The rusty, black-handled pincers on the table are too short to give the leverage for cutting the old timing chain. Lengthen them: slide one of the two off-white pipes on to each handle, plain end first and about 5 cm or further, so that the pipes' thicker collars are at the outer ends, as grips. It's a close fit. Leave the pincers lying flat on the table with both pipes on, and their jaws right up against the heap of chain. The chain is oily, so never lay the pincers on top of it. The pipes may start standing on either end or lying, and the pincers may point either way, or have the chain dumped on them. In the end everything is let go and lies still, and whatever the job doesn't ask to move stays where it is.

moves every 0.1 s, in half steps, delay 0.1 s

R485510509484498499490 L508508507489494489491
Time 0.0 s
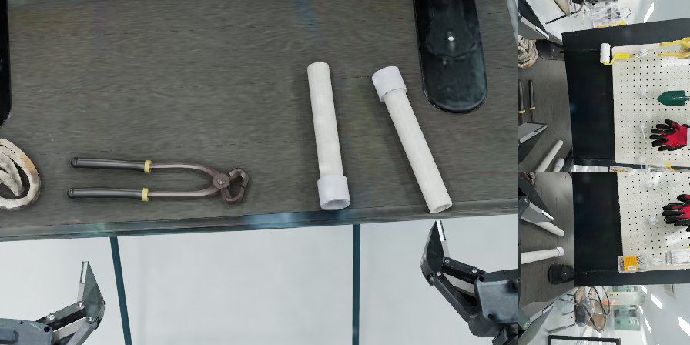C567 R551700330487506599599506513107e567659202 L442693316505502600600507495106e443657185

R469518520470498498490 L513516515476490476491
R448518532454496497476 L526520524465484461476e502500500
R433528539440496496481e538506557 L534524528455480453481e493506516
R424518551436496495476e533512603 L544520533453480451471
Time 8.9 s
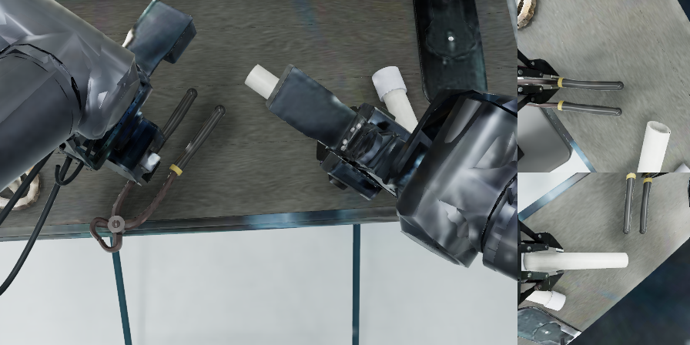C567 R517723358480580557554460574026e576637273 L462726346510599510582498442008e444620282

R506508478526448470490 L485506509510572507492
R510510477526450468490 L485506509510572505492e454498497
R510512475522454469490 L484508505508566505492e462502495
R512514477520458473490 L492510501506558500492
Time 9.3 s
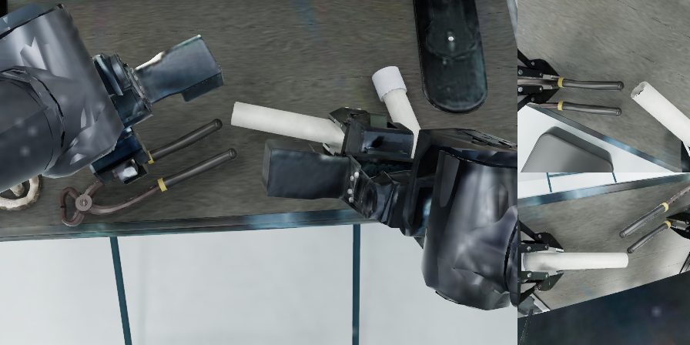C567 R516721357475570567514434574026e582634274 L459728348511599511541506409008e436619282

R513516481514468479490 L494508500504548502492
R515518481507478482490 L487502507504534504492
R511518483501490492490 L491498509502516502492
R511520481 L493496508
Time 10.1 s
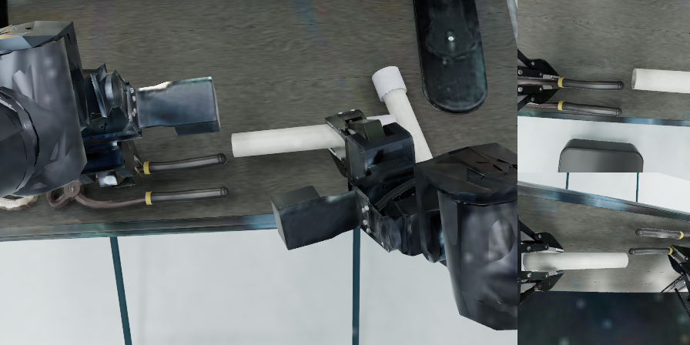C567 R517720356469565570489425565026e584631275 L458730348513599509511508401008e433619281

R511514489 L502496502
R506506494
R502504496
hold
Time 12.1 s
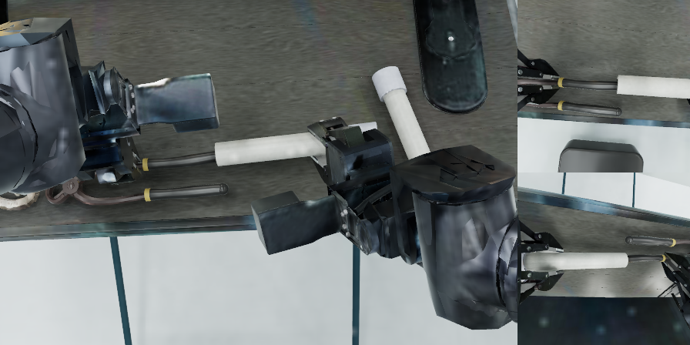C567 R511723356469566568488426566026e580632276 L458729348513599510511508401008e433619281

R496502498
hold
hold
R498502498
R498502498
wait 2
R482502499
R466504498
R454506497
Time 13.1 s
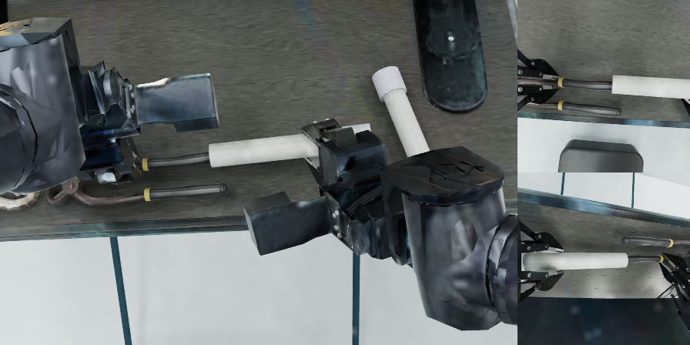C567 R509724355469567568488426567026e577632276 L458729348513599510511508401008e433619281

R454508497500500502490
R456508497502500504490
R456508497502500506490
R458510497500500506490
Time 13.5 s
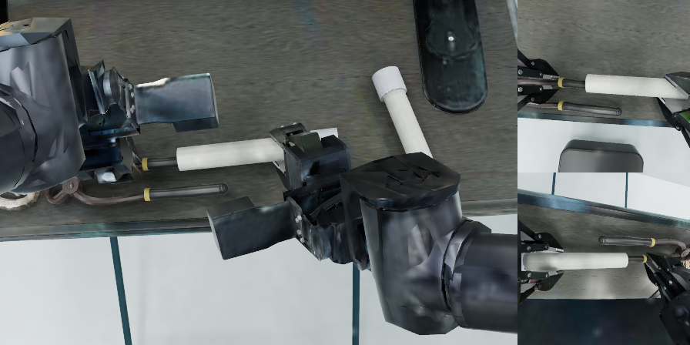C567 R500725355468566568489426566026e571635277 L458729348513599510511508401008e433619281

R460508497500500506490
R474504498
R486500497 L506500498
R496498500 L506500498
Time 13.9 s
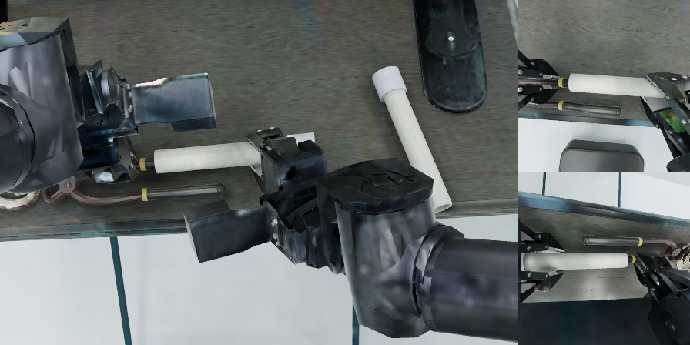C567 R495726354466565568491426567026e566636276 L457729348512599510512508401009e433619281

L504500498
R496498500
R496498500
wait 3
R498498500500500502516
R498498500500500502516
R500500500500500500514
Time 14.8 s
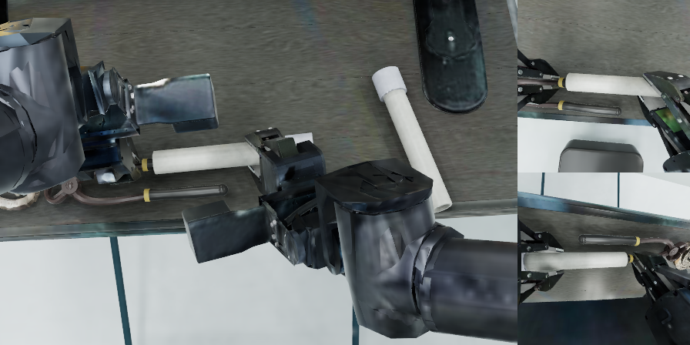C567 R494726354465565568492426567032e566637276 L458729348513599509511508401008e433619281

R506504500
R506504500
R504504500
R504502500
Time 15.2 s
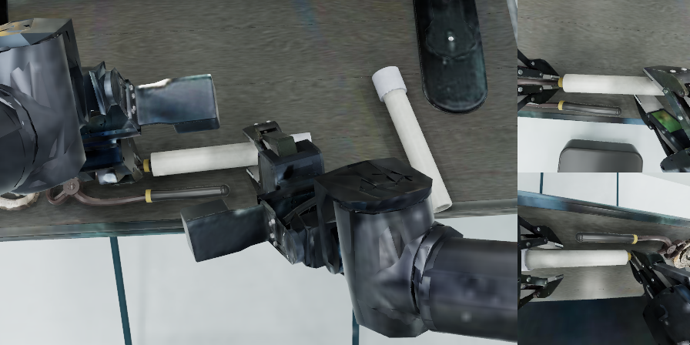C567 R494726354466565568492426567041e566636276 L458729348513599509511508401008e433619281

R509484481
R519466463
R536464468503488488509
R550468479504478474509
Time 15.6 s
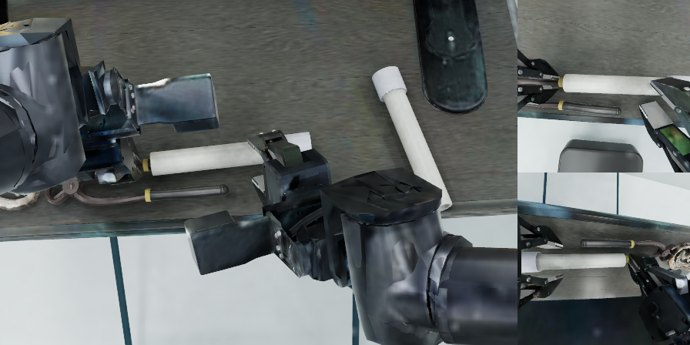C567 R496723349466566567489426567042e571634277 L458729348513599510511508401008e433619281

R560480502507466458513
R561490522510458449509
R564496531510454445510
R564494533508452446507
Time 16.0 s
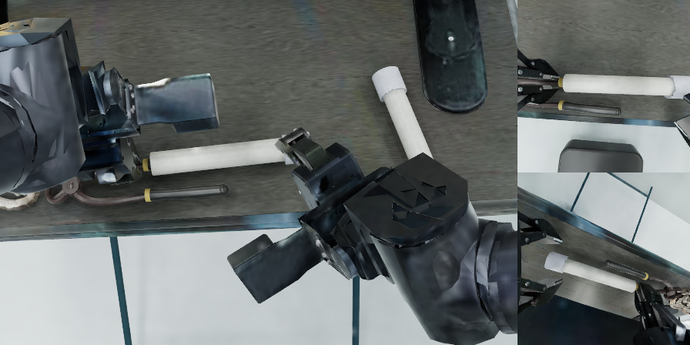C567 R507721348470573561452433556055e578624282 L458729348513599510511508401008e433619281

R564494533506450446505
R566492537508450448500e498444526
R564492535506448450500e494448522
R566496533501450452500
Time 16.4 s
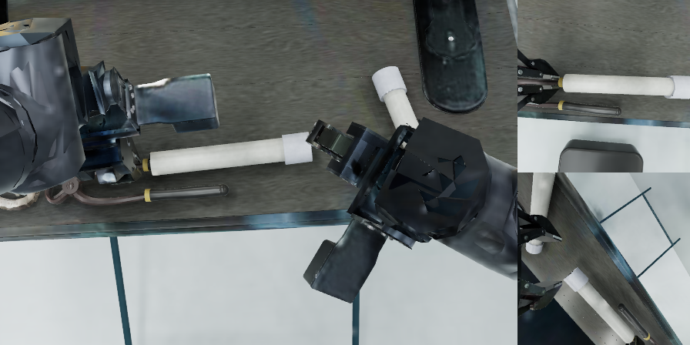C567 R519722352477581554414457529061e577613288 L458729348513599510511508401008e433619281

R564494535501448452500
R562492534501446454500
R556494530501450460500
R550494530499456464500
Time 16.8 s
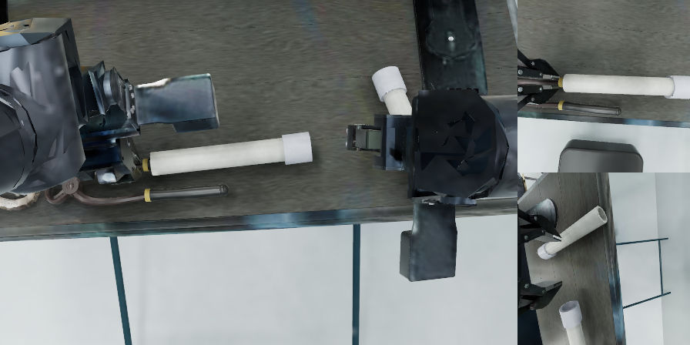C567 R531723356486588546401488492061e573604292 L458729348513599510511508401008e433619281

R537496521498466474500
R525494520501474482500e494500502
R513496511501488490500e504504498
R504498504
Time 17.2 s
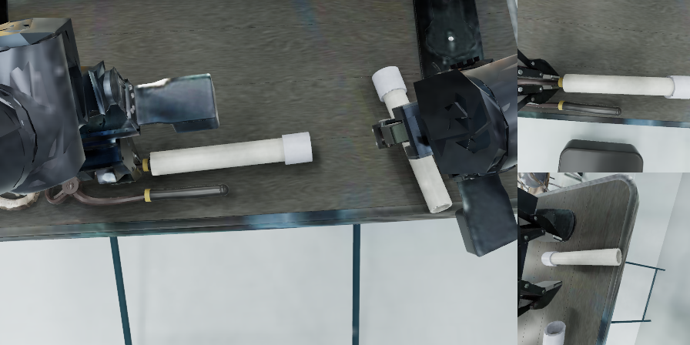C567 R538722359491590543405505470061e569602293 L458729348513599510511508401008e433619281

hold
hold
hold
R501522512504500506493
R500540526507500513493
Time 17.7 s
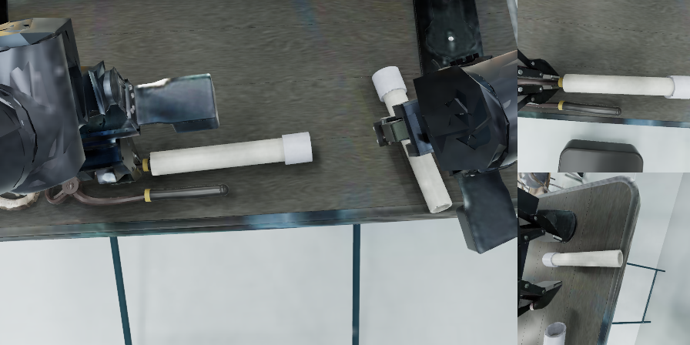C567 R538722361491590543405505470060e569604293 L458729348513599510511508401008e433619281

R498550524505500510488
R495548518504500506492
R491542515502498502490
R489540511500498500493
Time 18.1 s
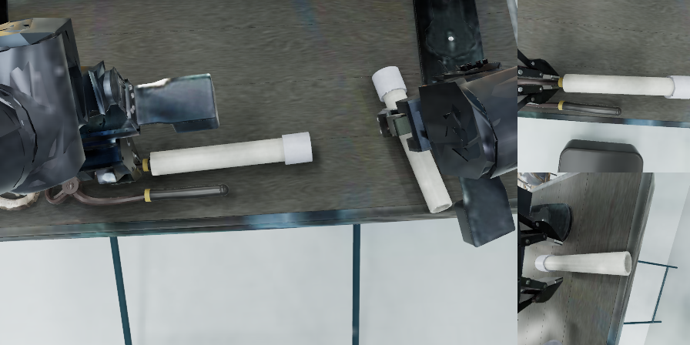C567 R539730366485587547405500470049e565614290 L458729348513599510511508401008e433619281

R492524505500500500460
R494512498500500500460
R498504498500500500467
R498502498500500500475
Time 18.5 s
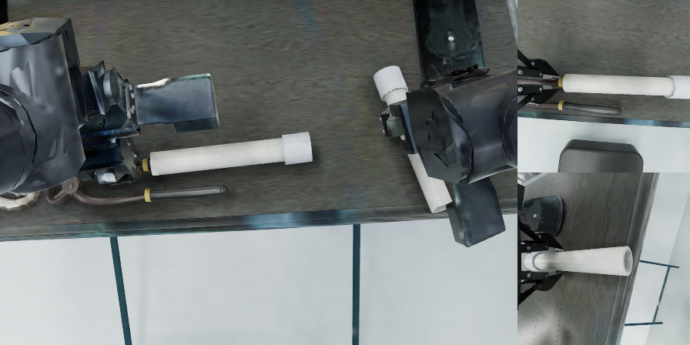C567 R538734367485587547405500470026e560620288 L458729348513599510511508401008e433619281

R498502498500498500475
R498502498500498500475
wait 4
R500484498500506500490
R502466496498512502490
R508466497497538508490
R514472503499560510490
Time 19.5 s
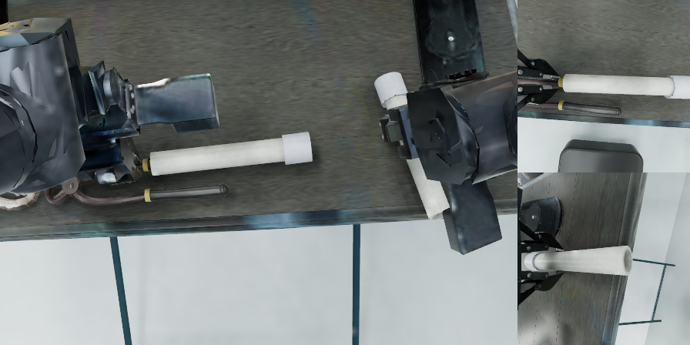C567 R538732365489588546402499478026e563617289 L458729348513599510511508401008e433619281

R511486493497568512490
R511490491499568510490e531516488
R513494487501568510490e529526484
R511500481501570514490
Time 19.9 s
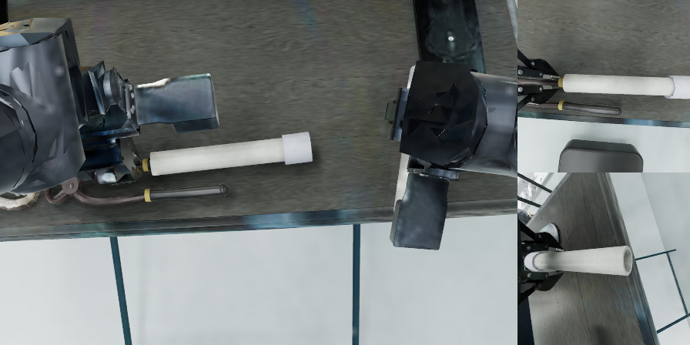C567 R541729365507588548403494525026e568616289 L458729348513599510511508401008e433619281

R511500481503568512490
R511498483507568511490
R511498483511568511490
R505500482511566511490
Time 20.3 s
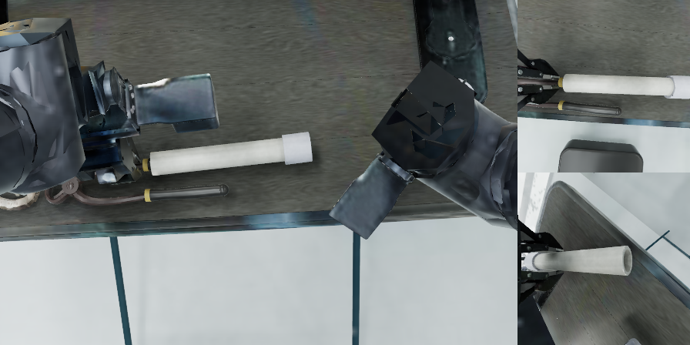C567 R545728362524586544428485568026e569622286 L458729348513599510511508401008e433619281

R503502480511564509490
R505500484514562507490
R501508486510546505490e450538476
R499514490506532504490e453534479
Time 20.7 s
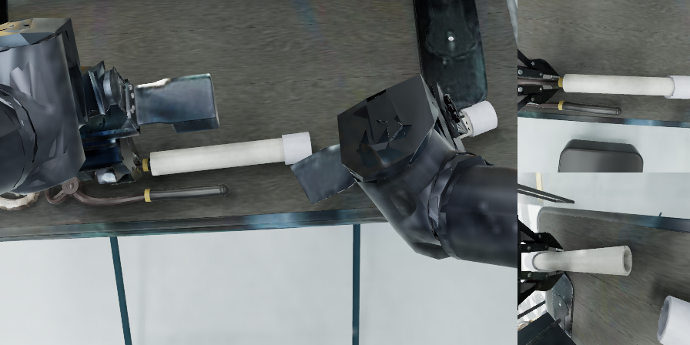C567 R548728359538584539464474590026e561629283 L458729348513599510511508401008e433619281

R503526490502518504490
R500528496500506502490
R500516498500502500514
R500504500500502500509
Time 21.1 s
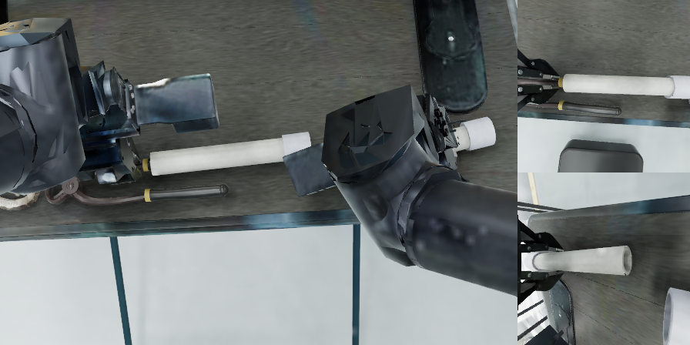C567 R548732358541584536474473593026e553633279 L458729348513599510511508401008e433619281

R500498504502502500507
hold
hold
hold
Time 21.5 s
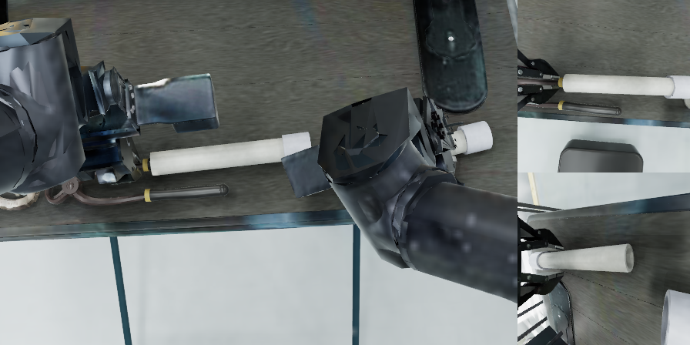C567 R548733358541584536475472593034e553634279 L458729348513599510511508401008e433619281

R500500500493498514500
R500504500486494525500
R510498507483492535500
R510498507479492541500
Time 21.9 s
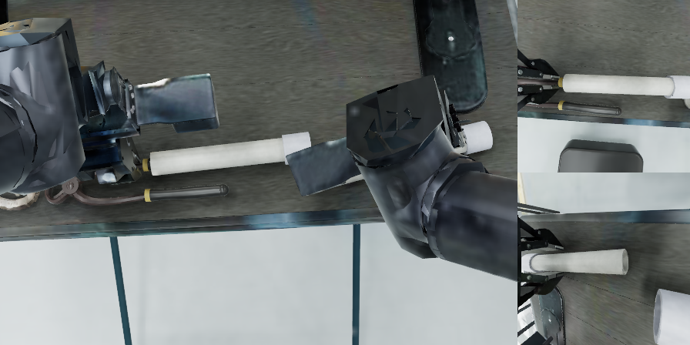C567 R546734357529591531475476594034e560632280 L458729348513599510511508401008e433619281

R509498509479492541500
R511498509481494539500
R512498507486496531500
R516498507488498521500
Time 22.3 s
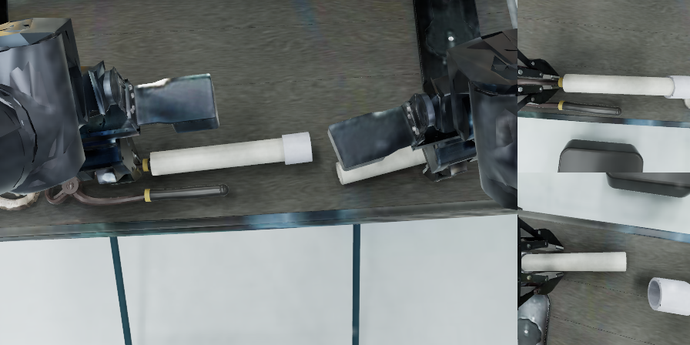C567 R545735357499598518474483595034e569629282 L458729348513599510511508401008e433619281

R508500503493498510466
R502500502498500502466
R496500500500500502475
R496500500500500502475
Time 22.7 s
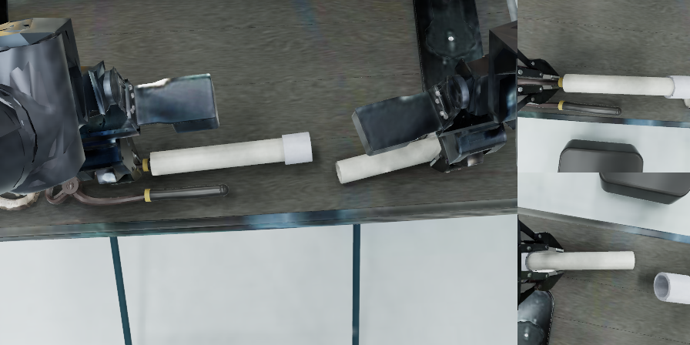C567 R547734357492599514474485595026e568629282 L458729348513599510511508401008e433619281

R498500500500500500475
hold
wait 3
R495482492504500500490 L500498500500500504492
R489466483508502501490 L500494498497502508492
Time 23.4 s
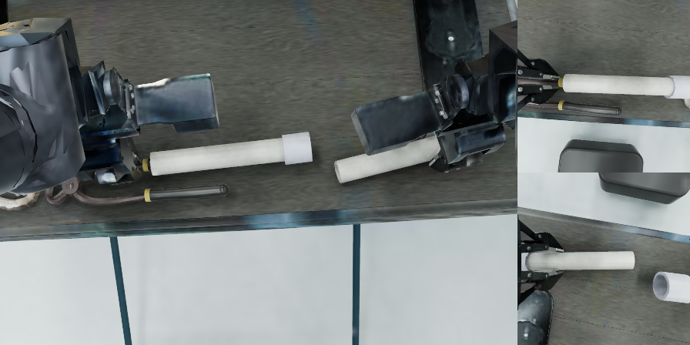C567 R546734357492599514475484596026e570628281 L458730348512599509512508401008e433619281

R477470458520506503490 L504494500
R479482460520506503490 L506494502
R463498423526506504490
R447496430546514503490
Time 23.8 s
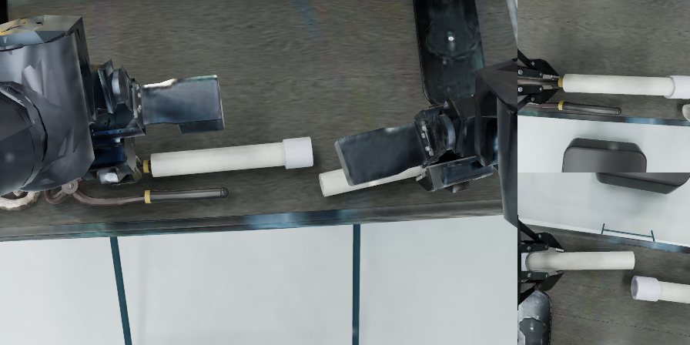C567 R542729351493596528479471593026e584628277 L458729347510599508510507401008e434618282

R418502416552514508490
R415502454547514509490
R419506486543512509490
R437502510535510509490
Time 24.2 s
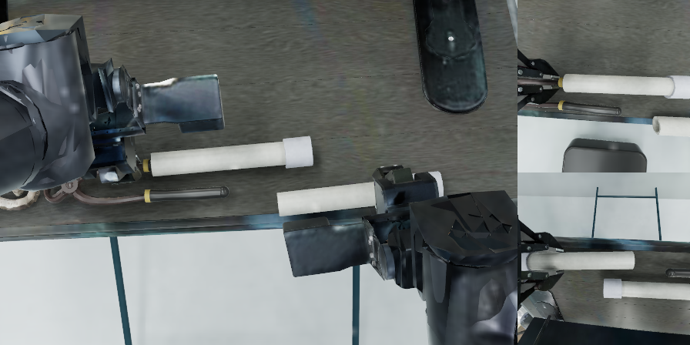C567 R528727343494578563490437577026e585638267 L458729348510599508510507401008e434618282

R453508507524508506490 Le494510494
R481504507512506501490 Le494510494
R492502501 L506504496
R502498504 L504504498
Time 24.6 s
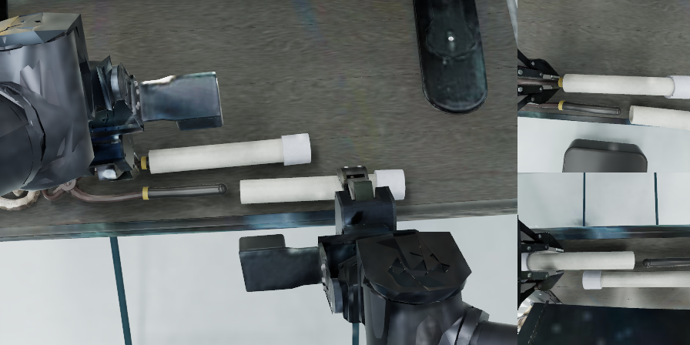C567 R520728344495568574495426567026e577645263 L458729348509599508511507401008e433619281

R502498504 L500500502
R502498504
R502498504
hold
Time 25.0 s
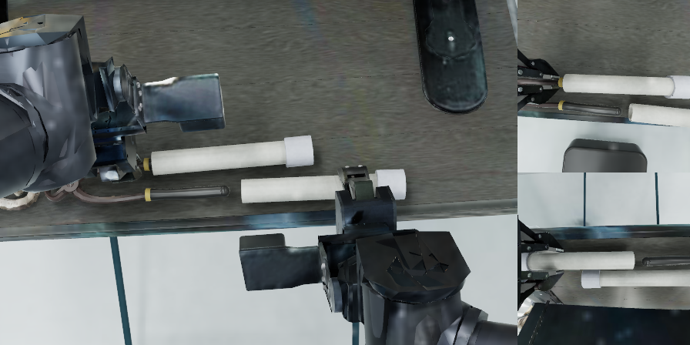C567 R520728344495568574495426567026e577645263 L458729348509599508510507401008e434619281

hold
hold
R498494500500500498490
R494490500500500494490
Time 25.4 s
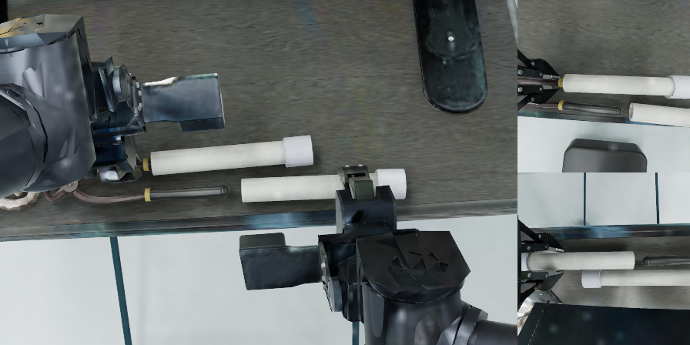C567 R520727345496567574495426567026e576645263 L458729348509599508510507401008e434620281

R488492499
R484494497500498496490
R488494497
R488496497498498496490
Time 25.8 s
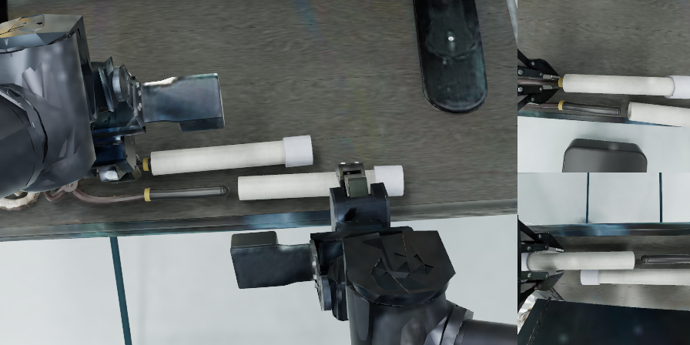C567 R519726345498567574493426567026e575645264 L458729348509599508510507401008e434620281

R488498499
R484500499
R488500499
R488502497
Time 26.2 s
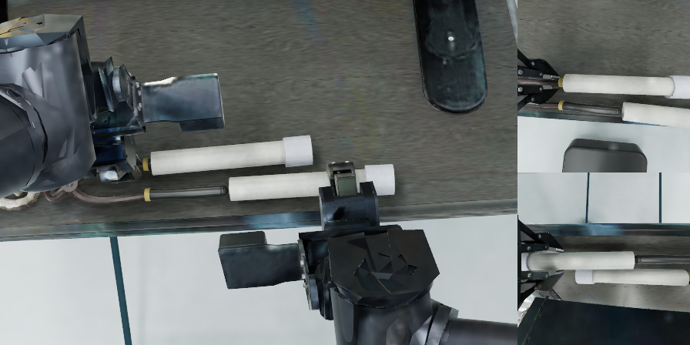C567 R517725344499568574492426567026e572645265 L458729348509599508510507401008e434620281

R488502499
R488502499
R488502499
R486502499
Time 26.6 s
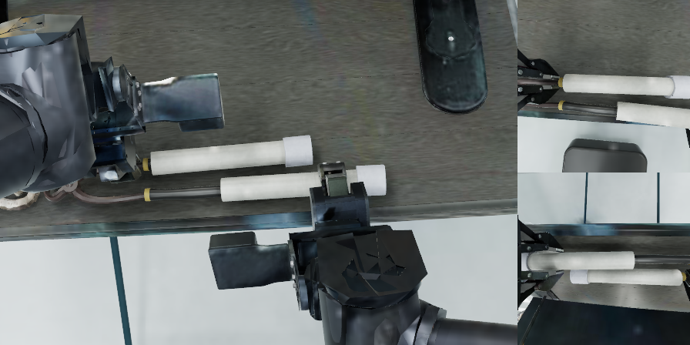C567 R514726344499568574492426567026e570645266 L458729348509599508510507401008e434620281

R488502497
R494502498
hold
hold
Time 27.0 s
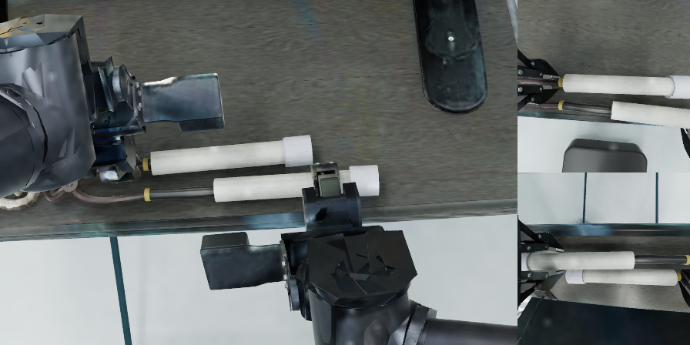C567 R513726344499568574492427567026e568646266 L458729348509599508510507401008e434620281

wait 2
R482502499
R466504500
R454504499500500504490
R456504499
R456506499500500506490
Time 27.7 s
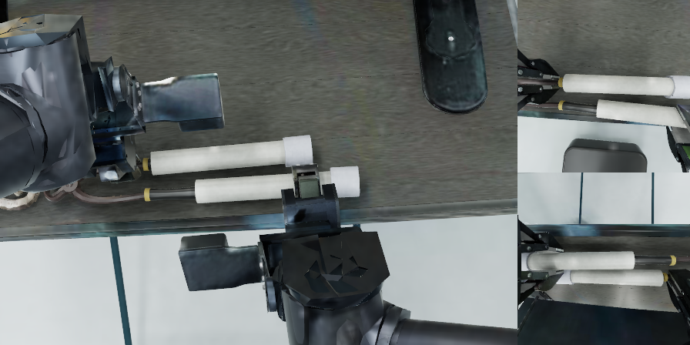C567 R507726344498568574492426567026e563646266 L458729348509599508510507401008e434620281

R454508497500500506490
R458508497500500506490
R458508497500500506490
R476506498
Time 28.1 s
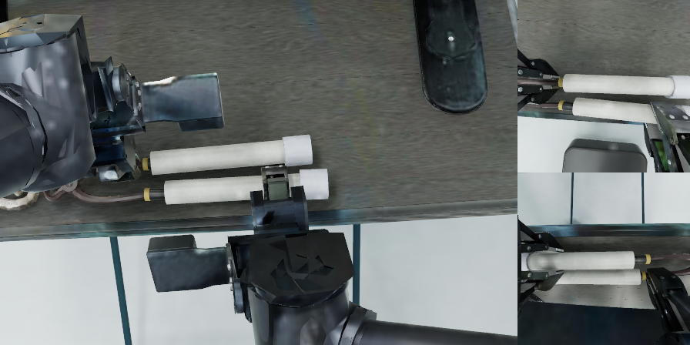C567 R498728344496567574494426567026e557647265 L458729348509599508510507401009e434620281

R492502497
hold
hold
hold
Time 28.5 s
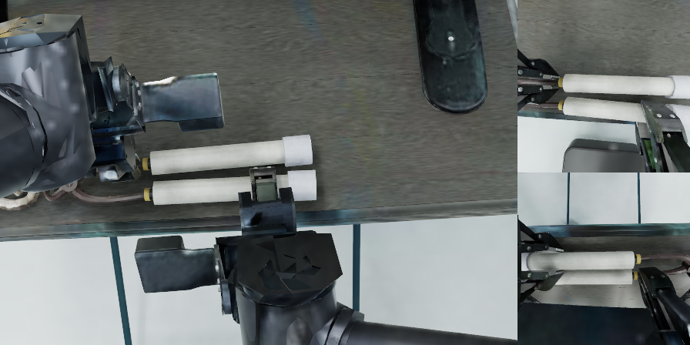C567 R496728344495567574495426567026e554647265 L458729348509599508510507401009e434620281

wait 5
R500500500500500500516
R500500500500500500516
R500500500500500500514
R500502500500500500505
hold
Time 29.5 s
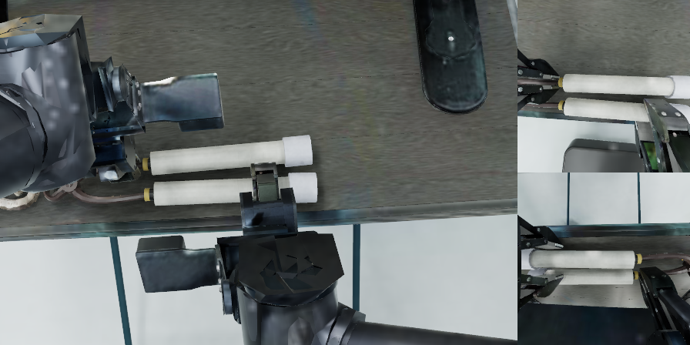C567 R496728344495567574495426567040e555647265 L458729348509599508510507401009e434620281

hold
hold
R499484480
R501466462
R512452447500498500511
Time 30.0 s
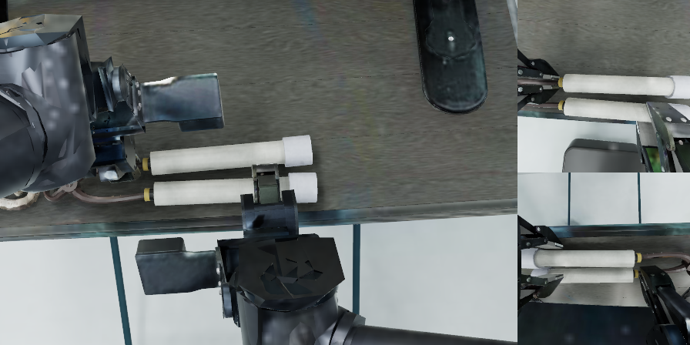C567 R496726342495567574496426567041e557647264 L458729348509599508510507401008e433620281

R524444440500498500511
R540444443500498500520 L496504502502500496492
R548446447498498502515 L490508503504498494492
R545458459498500500516 L484510503505498492492
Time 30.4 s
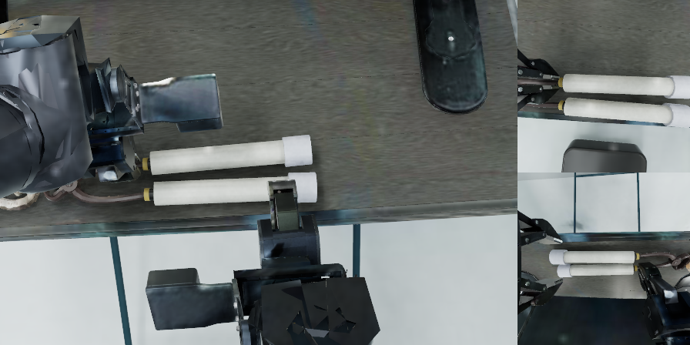C567 R502714331495567574496426567058e568647264 L457729348510599509510508401008e433620281

R534468472500500500509 L488508503505500490492
R515484485500498500505 L490508505505500492492
R506496494 L488510505504500494492
L494510504504500502492
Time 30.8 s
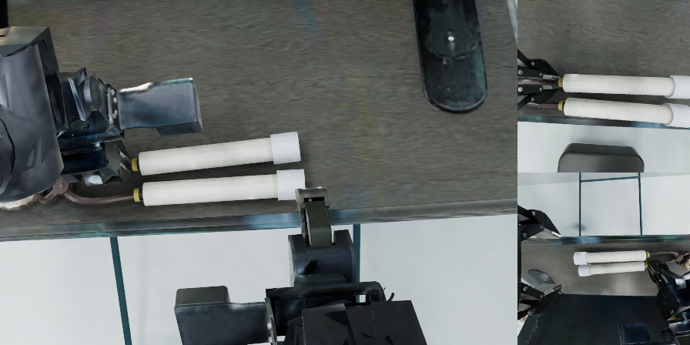C567 R507709326494567574496426567069e576646263 L455731349515598512511511401008e430621280

L496510502501498510492
L502512500499500512492
L506512500499500512492e530518494
Re501508490 L504512500499500512492
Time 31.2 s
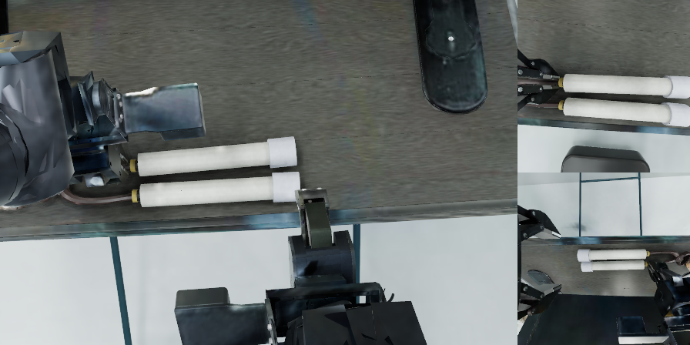C567 R507709326494568574496426567069e576646263 L454733350509599513510512401009e433623279

Re499508488 L506516496497498510492
R502506494 L504512494498500506492
L505510492
R500496504 L503506492
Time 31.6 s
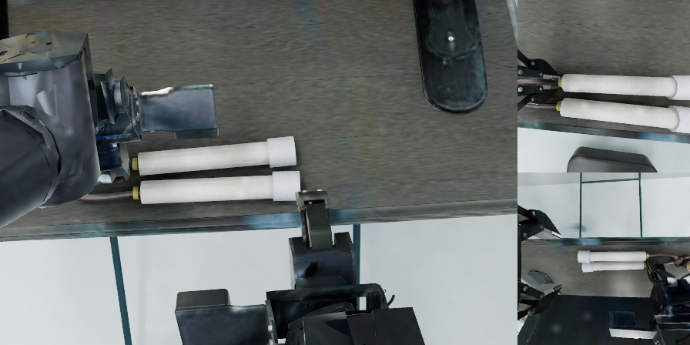C567 R507709326494568573495427568069e576646262 L454734350504599513510512401009e439625279

R500496504 L501506492
L503506492
L500506494
L500506494
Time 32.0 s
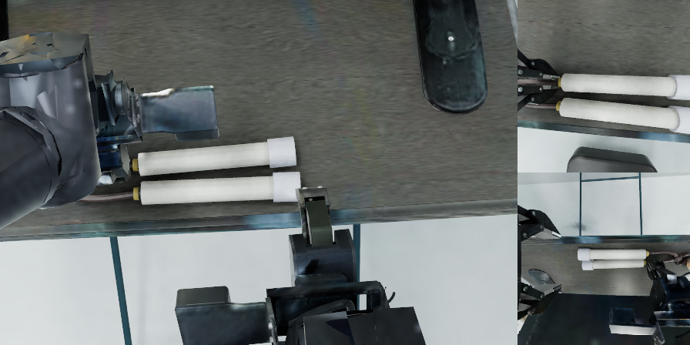C567 R507709326494567574495426567069e576646262 L454734350504599513510512401009e439625279

L500504494
L500504496
L500504496
L500502498500500500514
